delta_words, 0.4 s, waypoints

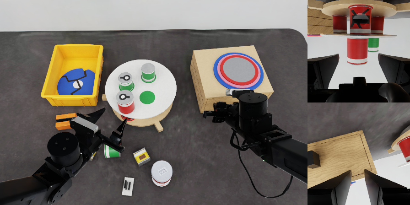R 195 641 371, -24 61 76, -96 -28 -8, 21. L -118 604 314, 49 21 85, -87 2 50, 69. Camera 734, -1 86 51, 100 1 0

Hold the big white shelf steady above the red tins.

R left 25 down 10 near 15 tipnear 2 tipleft 15 close 1 L left 10 down 50 near 10 tipnear 2 cw 1 tipleft 2 open 1
